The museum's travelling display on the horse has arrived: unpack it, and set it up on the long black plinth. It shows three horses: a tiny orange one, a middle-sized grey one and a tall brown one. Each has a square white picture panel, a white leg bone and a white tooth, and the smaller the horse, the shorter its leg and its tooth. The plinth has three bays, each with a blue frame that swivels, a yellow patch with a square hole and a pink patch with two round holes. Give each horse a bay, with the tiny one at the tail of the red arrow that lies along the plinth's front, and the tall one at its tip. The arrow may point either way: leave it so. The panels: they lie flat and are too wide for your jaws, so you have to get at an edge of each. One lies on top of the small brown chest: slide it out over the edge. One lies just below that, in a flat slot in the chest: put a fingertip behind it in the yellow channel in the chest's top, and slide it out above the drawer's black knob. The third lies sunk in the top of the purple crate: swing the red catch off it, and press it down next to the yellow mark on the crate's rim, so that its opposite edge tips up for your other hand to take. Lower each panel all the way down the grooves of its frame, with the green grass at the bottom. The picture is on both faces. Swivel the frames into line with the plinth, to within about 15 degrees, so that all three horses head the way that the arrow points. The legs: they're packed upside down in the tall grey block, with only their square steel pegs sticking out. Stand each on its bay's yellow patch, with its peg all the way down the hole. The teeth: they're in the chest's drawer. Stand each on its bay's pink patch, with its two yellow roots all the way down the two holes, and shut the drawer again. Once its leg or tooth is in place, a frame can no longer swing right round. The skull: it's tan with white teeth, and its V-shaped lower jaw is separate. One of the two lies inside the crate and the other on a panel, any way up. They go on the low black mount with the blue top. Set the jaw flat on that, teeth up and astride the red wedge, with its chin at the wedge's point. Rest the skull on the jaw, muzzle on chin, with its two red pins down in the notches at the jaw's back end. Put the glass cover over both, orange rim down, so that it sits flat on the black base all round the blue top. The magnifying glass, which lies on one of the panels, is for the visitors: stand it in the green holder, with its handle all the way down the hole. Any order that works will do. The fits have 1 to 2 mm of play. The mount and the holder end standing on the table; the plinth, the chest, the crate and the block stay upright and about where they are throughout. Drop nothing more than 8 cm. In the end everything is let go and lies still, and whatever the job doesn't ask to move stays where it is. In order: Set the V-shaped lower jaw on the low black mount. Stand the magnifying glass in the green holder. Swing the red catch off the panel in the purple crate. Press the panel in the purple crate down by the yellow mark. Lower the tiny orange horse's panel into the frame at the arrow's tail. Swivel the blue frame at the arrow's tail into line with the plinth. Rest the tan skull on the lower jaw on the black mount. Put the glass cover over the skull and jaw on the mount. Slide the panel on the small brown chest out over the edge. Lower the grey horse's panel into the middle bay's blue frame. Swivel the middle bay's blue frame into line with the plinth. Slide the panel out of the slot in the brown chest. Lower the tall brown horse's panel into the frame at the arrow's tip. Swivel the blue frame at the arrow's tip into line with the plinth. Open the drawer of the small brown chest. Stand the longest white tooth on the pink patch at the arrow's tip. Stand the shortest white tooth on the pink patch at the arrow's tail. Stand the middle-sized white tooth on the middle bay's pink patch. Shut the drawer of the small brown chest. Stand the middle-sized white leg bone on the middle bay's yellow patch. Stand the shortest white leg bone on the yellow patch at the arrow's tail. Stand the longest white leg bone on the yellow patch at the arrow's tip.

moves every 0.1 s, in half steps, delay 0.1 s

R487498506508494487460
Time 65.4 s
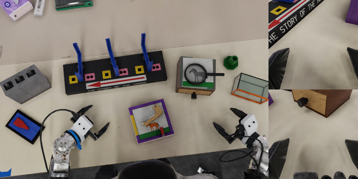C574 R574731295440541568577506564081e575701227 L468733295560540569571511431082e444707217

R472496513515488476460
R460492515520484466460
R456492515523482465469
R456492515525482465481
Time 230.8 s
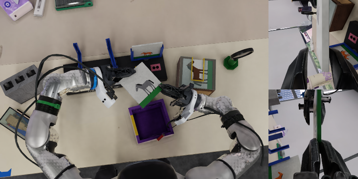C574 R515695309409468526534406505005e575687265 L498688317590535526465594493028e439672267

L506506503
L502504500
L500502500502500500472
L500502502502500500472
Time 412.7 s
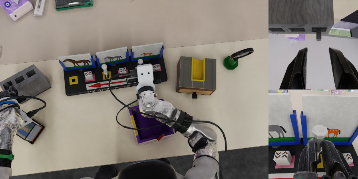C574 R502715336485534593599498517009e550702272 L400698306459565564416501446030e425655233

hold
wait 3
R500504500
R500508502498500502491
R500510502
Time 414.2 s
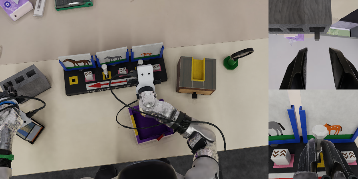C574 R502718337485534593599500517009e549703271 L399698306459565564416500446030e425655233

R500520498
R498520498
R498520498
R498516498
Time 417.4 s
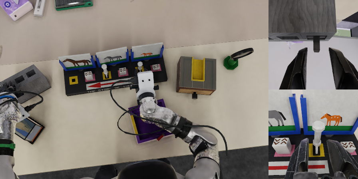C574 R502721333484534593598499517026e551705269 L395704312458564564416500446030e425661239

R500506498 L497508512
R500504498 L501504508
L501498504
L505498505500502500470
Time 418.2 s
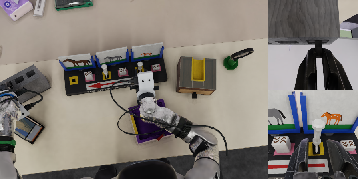C574 R502721333484535592598499517026e551705269 L394705313459565564416500446009e425662241

L502498502500500500492
hold
hold
hold
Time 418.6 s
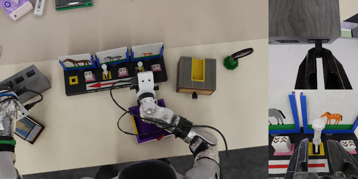C574 R502721333484535592598499517026e551705269 L394705313459565564416499446009e425662241

hold
R500498498 L500470500
R500498496 L502440500
R500496496 L500442498
R501496490493494511500 L499440496
R504498484487490521500 L498434498
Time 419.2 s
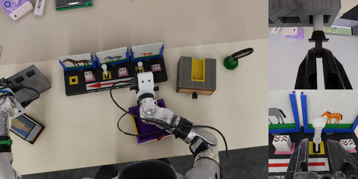C574 R502721332484535592598499518026e552705268 L395696314459564564416499446009e425659241

R504496486487492521500 L498442498
R505488491491488523510 L499442496
R511484491491484527510 L500436496
R515486496493486523506 L500446498
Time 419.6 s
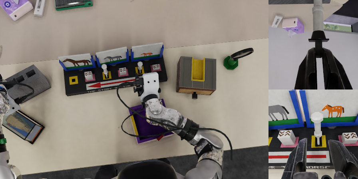C574 R503722329474540588596512524032e556705266 L395684314459564565416500446009e426656242

R518476498499484526500 L499450496
R526470499502482529500 L499442494
R528472501503486525500 L500448496
R515462496511482526500 L521482497498506486492
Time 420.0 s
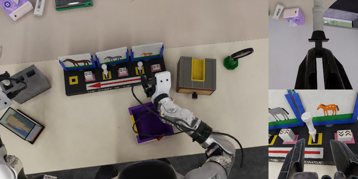C574 R508720328460538583591525532035e564703262 L395672314459563566415500447009e428652245

R509456489515478526500 L546502504501514472492
R510450481521474527500 L569508511505520460492
R505442476525472527500 L581512514506522454492
R503438472527472528500 L581520512504522454492
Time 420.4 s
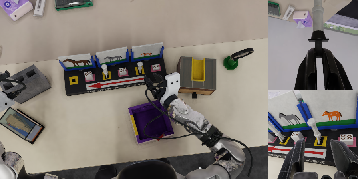C574 R509715325444526578581536546035e570701258 L401671314472567568414514451009e429651246

R504436470529474526500 L581528512502522454492
R504436466529474524500 L581530510501522456492
R506436465531474524500 L583530512502522454492
R509436463532474522500 L583528512502520454492
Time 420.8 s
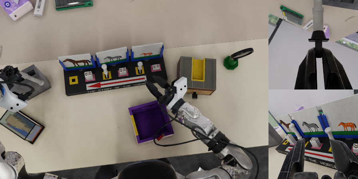C574 R509706319429505570566540564035e573700253 L413676315497571570416536460009e428653247

R509438461532476522500 L581524510502520452492
R511440459530476522500 L581522510502518452492
R511440457530476522500 L581520510504516450492
R514442453530474522500 L582520508502514450492
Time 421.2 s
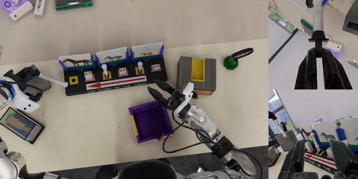C574 R510697311419484557549536579035e575700249 L425682316522569569425557467009e428656248

R516444454530476522500 L582518508502514450492
R514462471518486514500e500506486 L580514508502514450492
R511480489509496507500 L580514506500514450492
R506494499 L578512504500512450492
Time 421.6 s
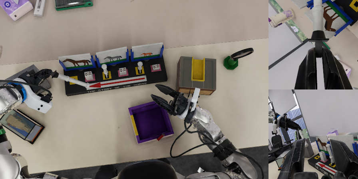C574 R512689305416468543535529589035e576700247 L437687317545560566441576471009e427660248

R504498499 L576510503498510449492
L576510501498508449492
L576508501498508447492
L573508499496506449492
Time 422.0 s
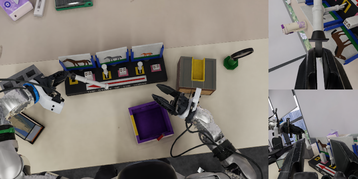C574 R512689304416467543534529589035e575701246 L449691317563547562462588471009e427665249

L572506501496506449492
L571504499494504449492
L571504499495504447492
L571504497495502447492
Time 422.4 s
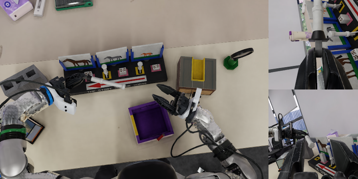C574 R512688304416467543535529589035e575701246 L461694317575530559487594468009e427671249

L569504496492500449492
L563502496492500453492
L557498495493500457492
L545498496494498465492
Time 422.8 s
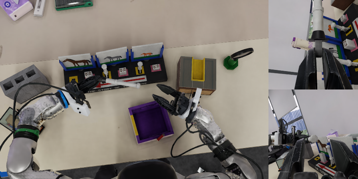C574 R512689304416467543535529589035e575700246 L472697316581512557512592464009e428677250

L529494498497498477492
L523494497496500481492
L523494497496500481492
L525498495497500479492
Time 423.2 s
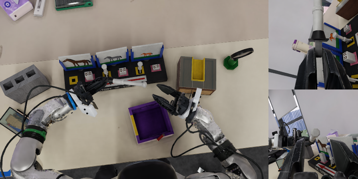C574 R512689304416467543535529589035e575700246 L477697316582504557523589462009e429680251

L523496497496498481492
L519496496496498483492
L519494494496500483492
L521496495496500481492
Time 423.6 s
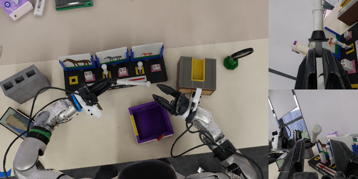C574 R512689304416467543535529589035e575700246 L481698315582499558530587460009e430682251

L517496496498500486492
L508494497499500490492
L504494497499500494492
L504494497499500494492
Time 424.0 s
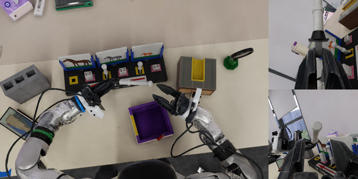C574 R512689304416467543535529589035e575700246 L482698315581496558534585460009e430684251

L504494497499500494492
L504494499
L502494498
L502496498
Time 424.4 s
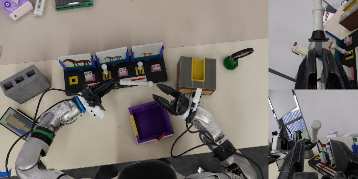C574 R512689304416467543535529589035e575700246 L483698315581494558535584459009e430684251

hold
hold
hold
hold
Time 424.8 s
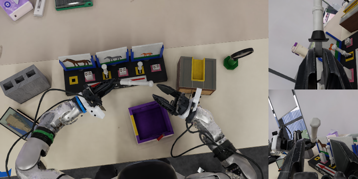C574 R512689304416467543535529589035e575701246 L483697315581494558536584459009e430684251

R485492506
R474486511
R466486512500500500500
R475494507
R477496505
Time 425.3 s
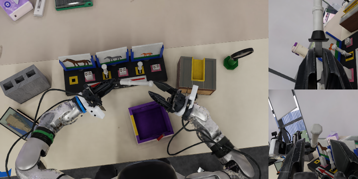C574 R509686306416467543535528589035e574701249 L483697315581494558536584459009e430684251

R481496506
R481496508
R481496508
R483498508
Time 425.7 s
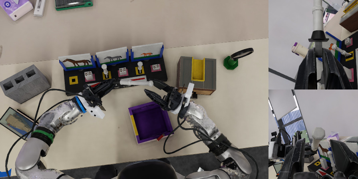C574 R506685307416467543535528589035e573702251 L483697315581494558536584459009e430684251

R483500508
R487500506
R491502505
R496502503
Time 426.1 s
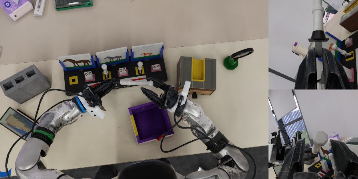C574 R504684308416467543535528589035e571702253 L483697315581494558536584459009e430684251

R498502502500502500464
R496502501500500500464
R496502500500500502478
R498502500500500500484
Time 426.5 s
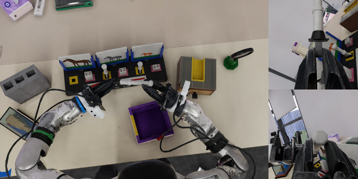C574 R503684309416467544535528589016e571703253 L483697315581494558536584459009e430684251

R498500500500500500484
R498500500500500500484
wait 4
R500500498500500500514
R500500498500500500509
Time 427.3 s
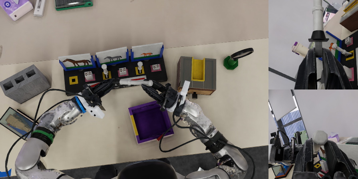C574 R503684309417467544536528589016e571703253 L483697315581494559536584459009e430684251

R500500500500500500507
hold
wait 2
R500502502503502510500
R498502504506506519500
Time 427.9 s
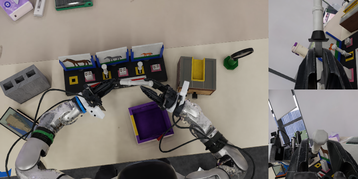C574 R503684308417466544535528589025e570703253 L483697315581494558536584459009e430684251

R494506503509508523500
R494508501509508523500
R496508500506504513500
R498506500503502504500
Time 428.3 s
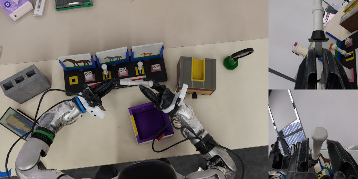C574 R502684309425453545535530589025e564708252 L483697315581494558536584459009e430684251

R498504498502500498474
R498502498502500500474
R498502498500500500488
R498502500500500500488
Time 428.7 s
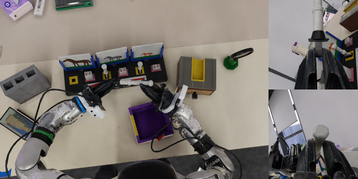C574 R502685309425451545535528589012e563709252 L483698315581494558536584459009e430684251

R498502500500500500489
hold
hold
hold
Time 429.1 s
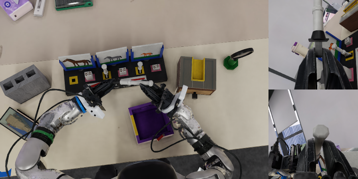C574 R502685309425451545535528589012e563709251 L483698315581494558536584459009e430684251

hold
L500500500500500500516
L500500500500500500516
L500500500500500500512
R502496498
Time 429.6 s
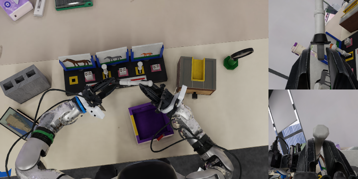C574 R502686309425452545535529589012e563709251 L483697315581494558536584459023e430684251

R502496498
R502496500
R502496500
L487494478
L473488456
R498496500509506489490 L493484457501490490500
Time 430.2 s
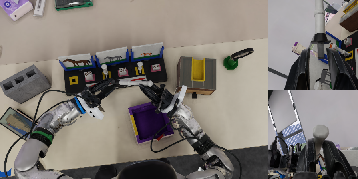C574 R502686309425452545535529589012e563709252 L481697313581494559536584459023e429683249

R496496500517512478490 L528478471505482478500
R494496501522516470490 L546482484505476474514
R494496501522516472490 L541484491505474478514
R494496501517512480490 L531488494504480486508
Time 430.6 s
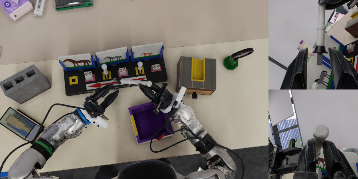C574 R501685309422457546543516589012e565708252 L485694308572484567550579465032e427683244

R496498501514510484490 L525492493503484490500
R496500501512508485490 L519494490503486492500
R498500502512508485490 L519494490501488492500
R498500502510508487490 L517496490501488494500
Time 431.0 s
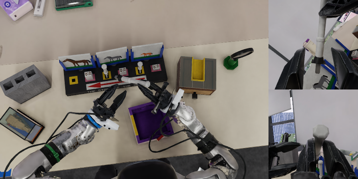C574 R500685309421460547549504587012e566707253 L489692307563478574560575471037e428686243

R498500502509506489490 L517496490501488494500
R498498502507506493490 L513500492500492496500
R498498504512510485490 L509502493
R496498503519514476490 L505504495
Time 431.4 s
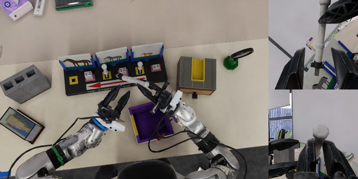C574 R500684309420462547552496585012e567706253 L491691307557475578564573476037e429689244

R494498503524516469490 L505504493
R494498501526518469490 L505504493
R496500501517512480490 L505502493
R498502502507506491490 L502502496
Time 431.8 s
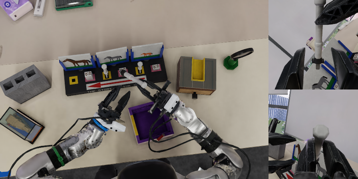C574 R499684309419469550557476578012e568704254 L491691307557475578564573476037e429689243

R500502502
hold
hold
R500504504
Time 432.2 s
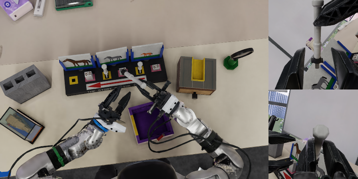C574 R499684309419470550558474577012e569704254 L491691306557475578564573476037e430689244

R500502502
L510496513
L519492525
L520490531
L511496526498496500500
L507496523
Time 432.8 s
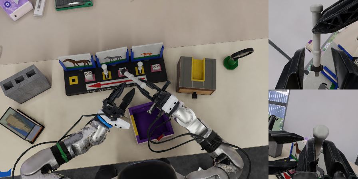C574 R499684309419470550558474577012e569704255 L495690309558474577564573476037e431691247

L507496521
L507494521
L506494519
L506494517
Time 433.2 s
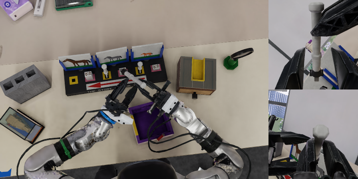C574 R499684309419470550558474577012e569704255 L497689312557475578564573476037e433692249

L506492517
L504492515
L501494510
L499496508
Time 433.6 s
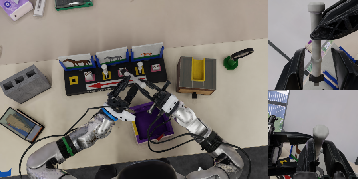C574 R499684309419470550558474577012e569704255 L498689314557475578564573476037e434692251

L499494506500500500464
L500494504500500500464
L498494504500500498477
L502496502498500500489
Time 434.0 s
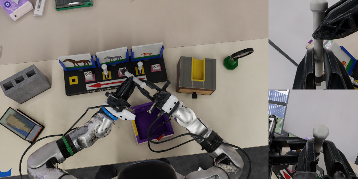C574 R499684310419470551558474577012e569704254 L498689315557475578564573476012e435692251

L502496502500500500489
L500496500500500500489
hold
hold
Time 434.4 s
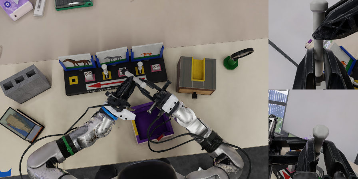C574 R499684310419470551558474577012e569704254 L498689315557476578564573476012e435692251

hold
hold
R500500500502500500516
R500500500500500500516
R500500500500500500513
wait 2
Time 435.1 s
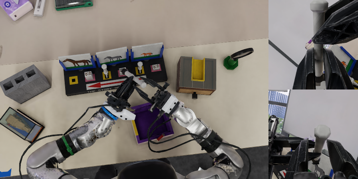C574 R499684309419470550558473577026e569704254 L498689315557476578564573476012e434692251

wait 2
R515516496
R527532491
R523526493 L471502504494492487490
R512508498 L443504507489482476490
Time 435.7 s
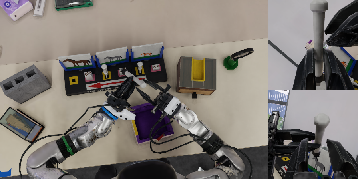C574 R501688308419471551558474577026e569705252 L497688315557475579565572476012e434692251

R504498500 L423508506484476468490
L421506506484474466490
L421506506484476466490
L421508506484476466490
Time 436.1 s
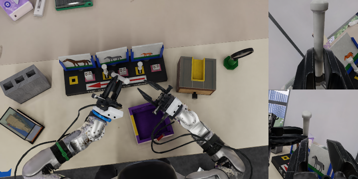C574 R502688308419470550558474577026e570705251 L485690316541475588579558480012e432692245

L418516510482474468490
L416522512480472469490
L416526514480472469490
L414528511482472469490
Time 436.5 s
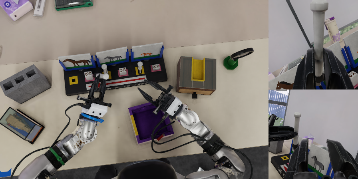C574 R502688308419470550558473577026e570705251 L471693317522478595591539488012e430692240

L442520509488480480490
L441522507488480480490
L433526508485478476490
L445524505488482480490
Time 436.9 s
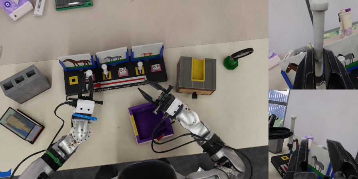C574 R502688308419470550558473577026e570705251 L460696319507484599597525498012e430692238

L444528509489482478490
L444534513487482476490
L450532510488484480490
L460532513490486485490
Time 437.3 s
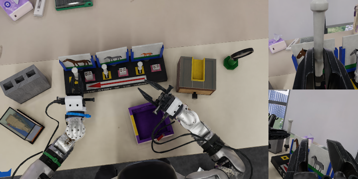C574 R502688308419470550558473577026e570705251 L450700321494491599599512507012e430693237

L468532514491488489490
L468534516489490489490
L472526515493492491490
L476522511495494491490
